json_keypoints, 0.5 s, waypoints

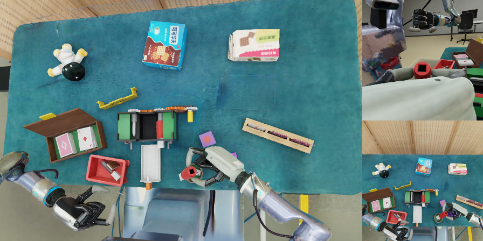R 268 -153 232, -39 92 -6, 92 38 -12, 29, tips -5 96 114, -20 130 139, -25 92 89, -46 87 89, -60 89 72. L 194 64 278, 36 -72 -59, -82 -54 16, 34, tips 26 93 115, 48 132 134, 43 85 81, 56 87 66, 71 88 55. Camera 342 -253 906, 10 19 -98, 1 -98 -19
{"right": {"points": [315.1, -263.3, 239.6, 246.2, -162.2, 235.0, 290.7, -143.8, 229.1], "thumb": [-5.5, 96.3, 114.2], "index": [-19.8, 130.4, 139.4], "middle": [-25.0, 91.5, 89.2], "ring": [-45.7, 87.1, 88.7], "little": [-59.6, 88.8, 71.6]}, "left": {"points": [151.3, 150.8, 348.7, 171.7, 49.5, 282.0, 216.3, 78.8, 273.1], "thumb": [26.1, 93.1, 115.1], "index": [48.3, 131.7, 133.6], "middle": [43.3, 85.2, 81.3], "ring": [55.8, 87.1, 66.1], "little": [71.4, 87.6, 55.4]}}

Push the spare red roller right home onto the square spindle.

{"right": {"points": [307.8, -167.0, 221.6, 244.3, -74.1, 266.4, 271.9, -58.2, 260.8], "thumb": [-5.5, 96.3, 114.3], "middle": [-25.0, 91.5, 89.1]}, "left": {"points": [151.4, 150.7, 348.5, 172.7, 49.9, 281.8, 215.5, 77.8, 273.3]}}
